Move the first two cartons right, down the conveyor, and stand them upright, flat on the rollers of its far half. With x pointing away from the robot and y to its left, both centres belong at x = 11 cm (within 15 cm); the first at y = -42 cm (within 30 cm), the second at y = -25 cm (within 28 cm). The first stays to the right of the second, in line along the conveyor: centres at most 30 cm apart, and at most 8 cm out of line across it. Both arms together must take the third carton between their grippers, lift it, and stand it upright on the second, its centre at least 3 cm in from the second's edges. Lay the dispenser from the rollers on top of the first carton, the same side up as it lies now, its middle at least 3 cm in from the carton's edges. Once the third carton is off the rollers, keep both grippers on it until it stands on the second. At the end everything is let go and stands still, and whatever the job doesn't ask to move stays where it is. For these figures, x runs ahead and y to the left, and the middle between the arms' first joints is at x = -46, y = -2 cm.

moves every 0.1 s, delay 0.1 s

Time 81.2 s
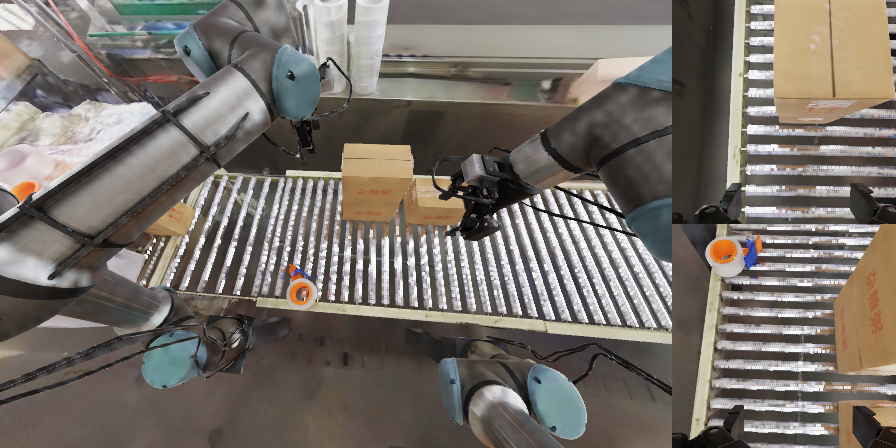C566 R565607301474597502507500600087 L487607363516599499492500400088

R445524519504465495500
R420535523506451493500
R394548521508439492500
R410541516506450494500
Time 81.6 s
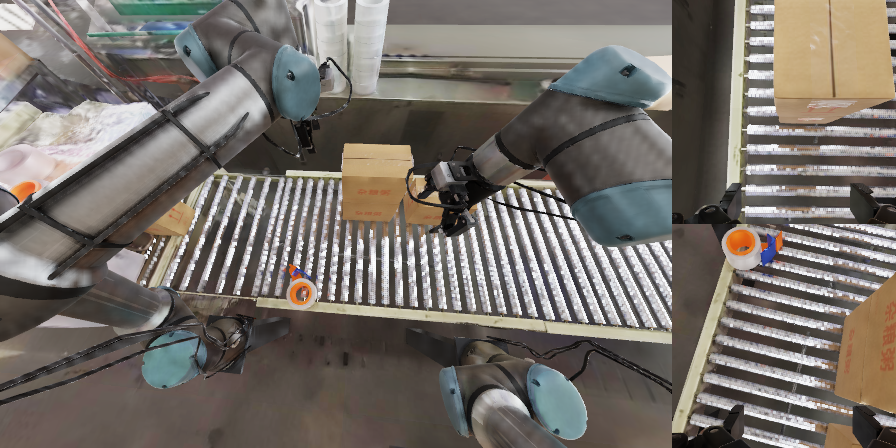C566 R554612305478598498481498598087 L487607363516599499492500400088

R391552508507443493500
R373563495508437493500
R395553493506449495500
R377565478507442494500
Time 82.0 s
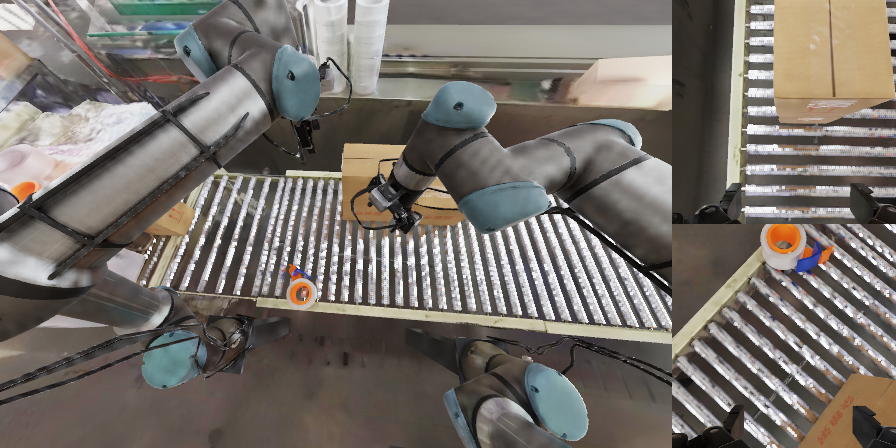C566 R524626307487599495432495574087 L487607363516599499492500400088

R409550480505458496500
R392562465506450495500
R381573449506445495500
R403561455505455496500
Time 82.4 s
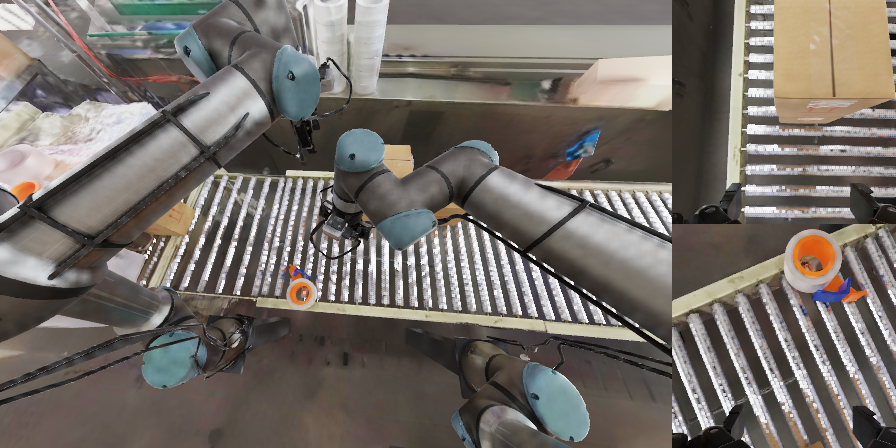C566 R503638303492600495411495545087 L487607363516599499492500400088

R398568443505452496500
R405568436505454496500
R427553448504465497500
R435549449504468497500
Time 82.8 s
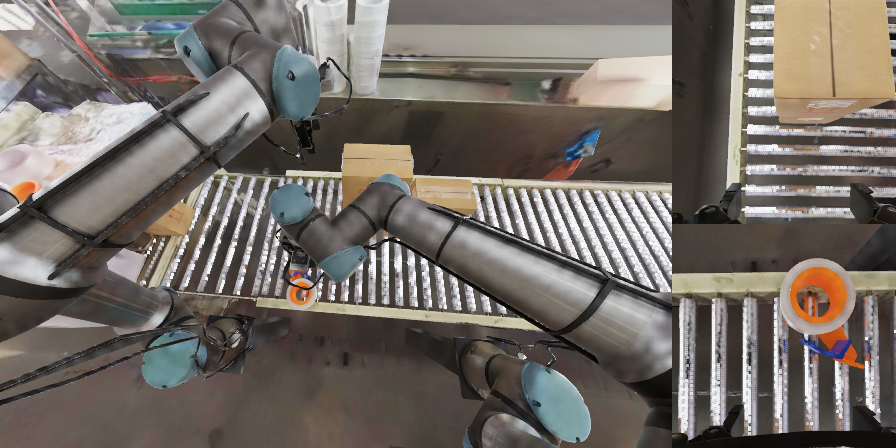C566 R478655290498600497400498506087 L487607363516599499492500400088

R451538459503476498500
R466526471502483499500
R479517482502489499500
R488509490501494500500
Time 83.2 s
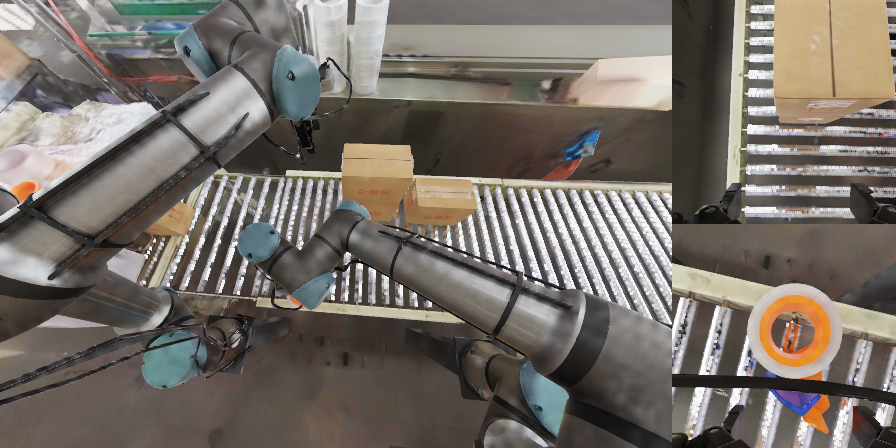C566 R465665279500600499401500483087 L487607363516599499492500400088

R493505495501497500500
R496502498
R497501499
R498500500
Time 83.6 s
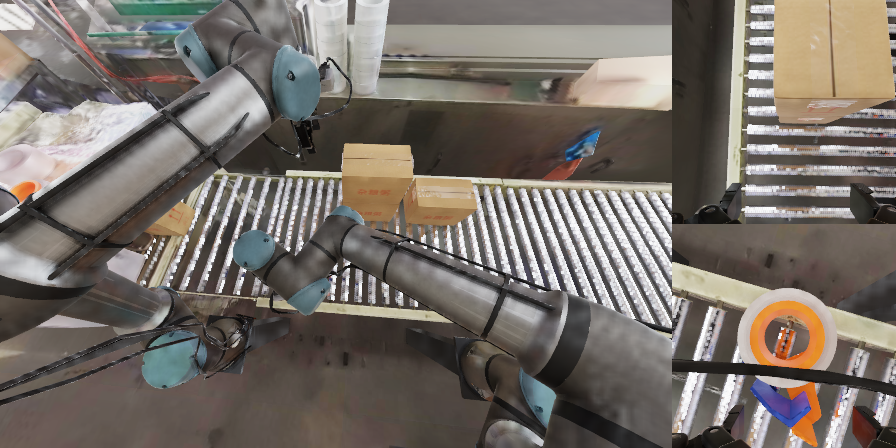C566 R464666278500600500402500481087 L487607363516599499492500400088

hold
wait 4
R500506500
R500512500
R499518499
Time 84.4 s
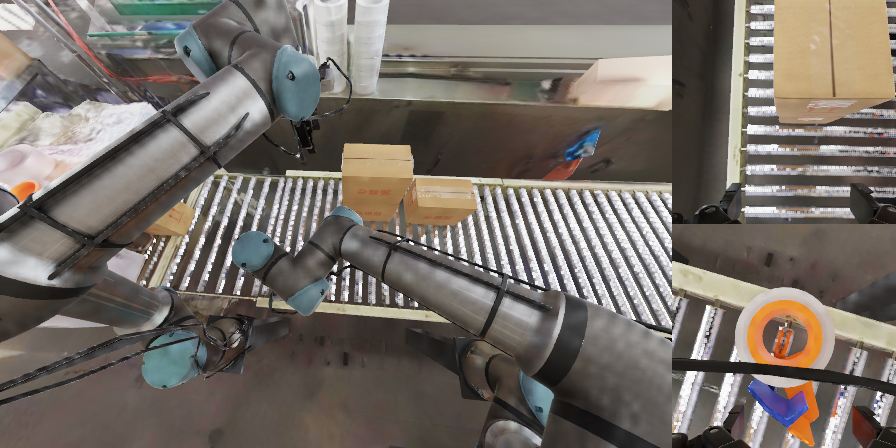C566 R463666278500600500402500480087 L487607363516599499492500400088

R500523499499499500500
R500525498
R499526498
R499526498
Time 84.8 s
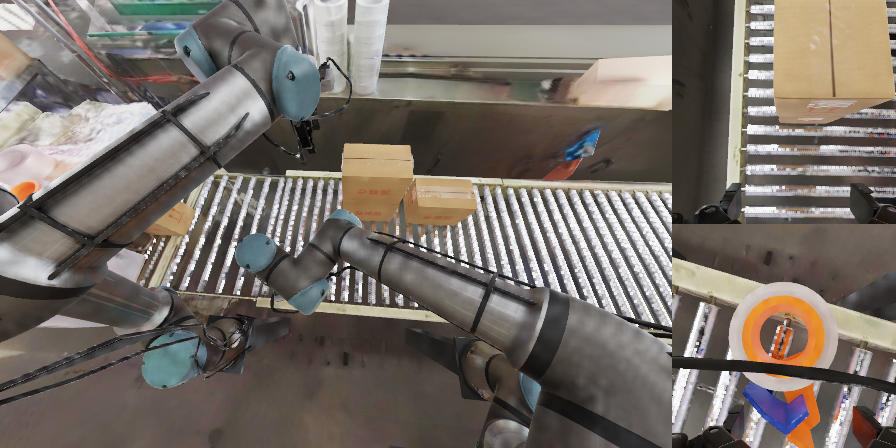C566 R463671278500600500402500480087 L487607363516599499492500400088

R499526498
R500522498500499500500
R500522498
R500522498
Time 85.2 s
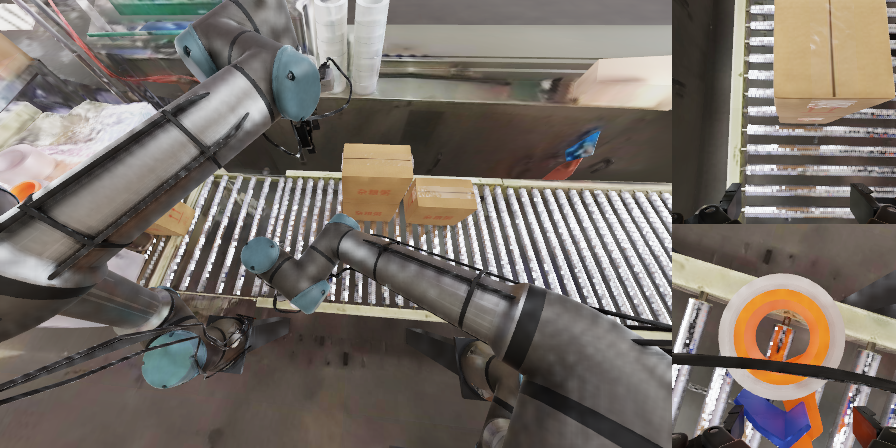C566 R462676278500600500402500480087 L487607363516599499492500400088

R501518498
R501514499500499499460
R501509499500500499460
R501505499500500499460
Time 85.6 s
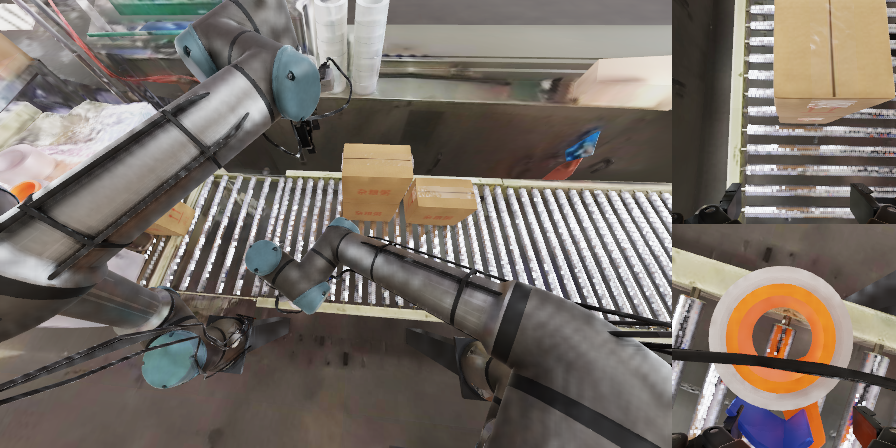C566 R462680278500600500402500479087 L487607363516599499492500400088

R501503499
R501502499500500500460
R500501499500500500460
R500501499500500500460
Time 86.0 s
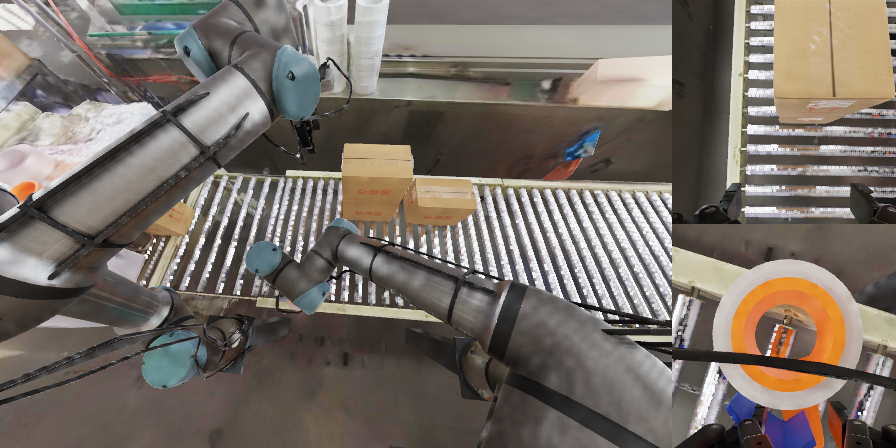C566 R462681278500600500402500479054 L487607363516599499492500400088

R500501499500500500460
R501501499500500500460
hold
hold
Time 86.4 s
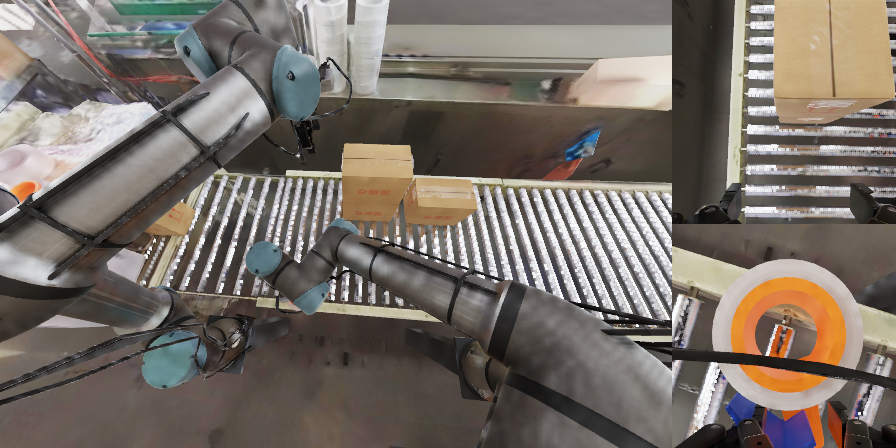C566 R462681278500600500402500479053 L487607363516599499492500400088

hold
hold
R501494499
R501487499
R501482499
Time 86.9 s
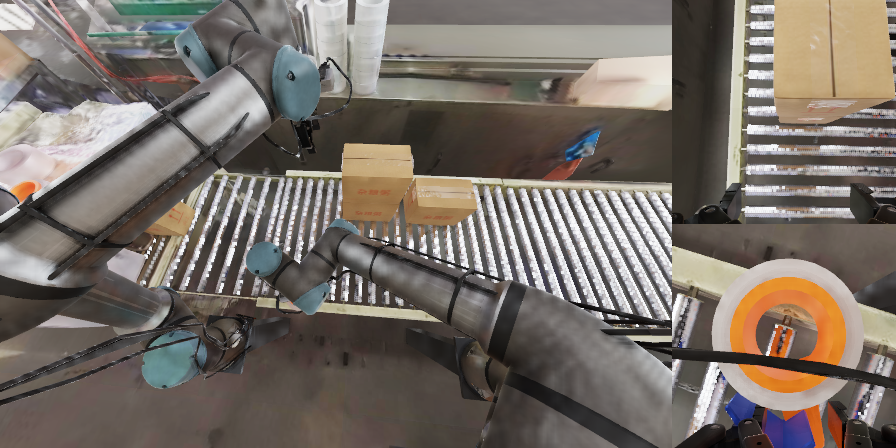C566 R463682277500600500402500479053 L487607363516599499492500400088

R499476500
R498472502
R498471502
R498470502
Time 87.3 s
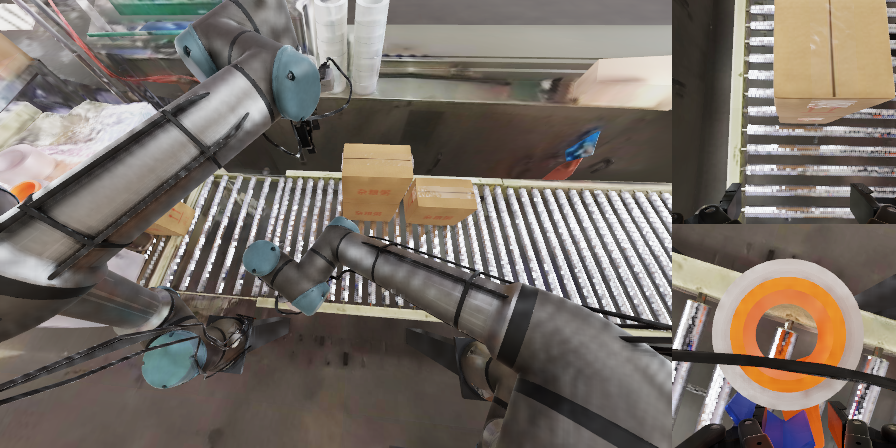C566 R463678277501600500402501479053 L487607363516599499492500400088

R498473502
R498473501
R499473501
R499472501
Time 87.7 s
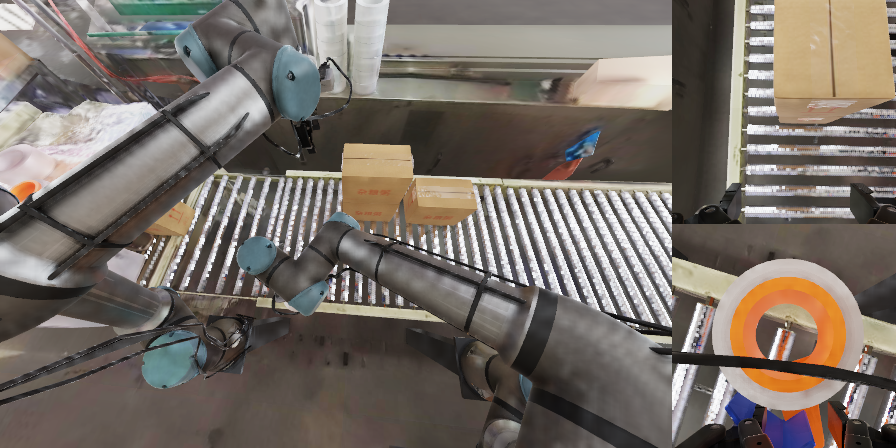C566 R463672277501600500402501479053 L487607363516599499492500400088

R499471501
R499471501
R499471501
R498471501
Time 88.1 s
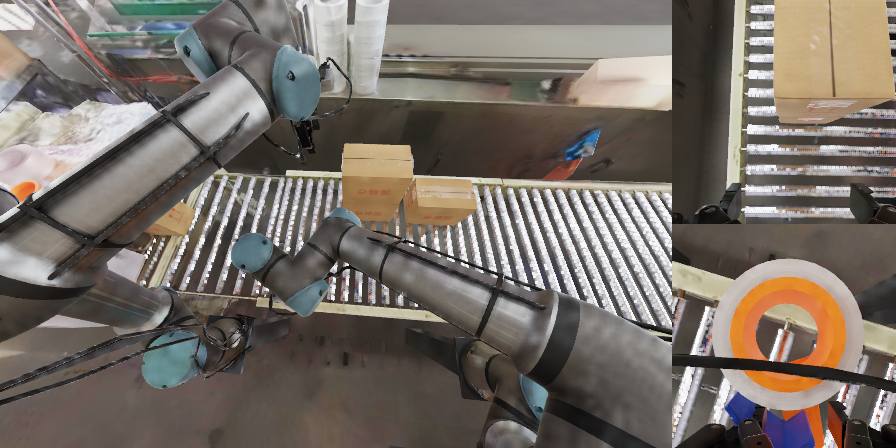C566 R463667277501600500402501479053 L487607363516599499492500400088

R498473501
R498479502
R499485501
R499490501
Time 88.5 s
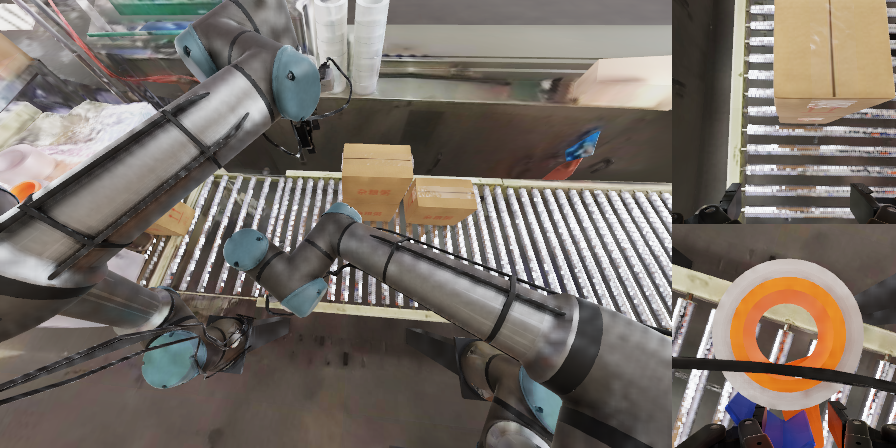C566 R463661277501600500402501479053 L487607363516599499492500400088

R499492501
R499494501
R499494501
R499495501
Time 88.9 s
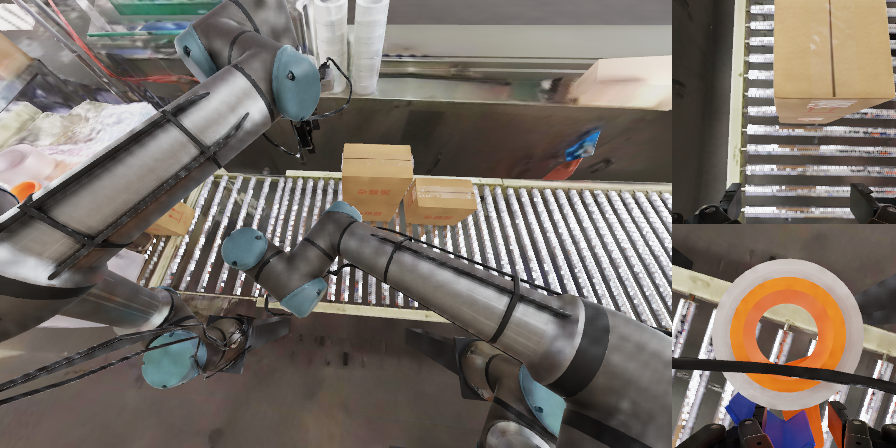C566 R463660277501600500402501479053 L487607363516599499492500400088

R499496501
R499498501
hold
hold
